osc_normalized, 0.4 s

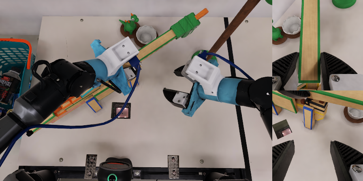R 298 -128 159, 35 62 -70, 87 -49 0, 57. L 359 5 156, 49 -45 -75, -80 -57 -18, 31. Camera 117 -22 690, 28 1 -96, 1 -100 0

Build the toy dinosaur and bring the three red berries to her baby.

[0.007, 0.007, -0.015, -0.004, -0.005, 0.012, -0.22, 0.001, 0.001, -0.005, 0.000, 0.000, 0.000, 1.00]
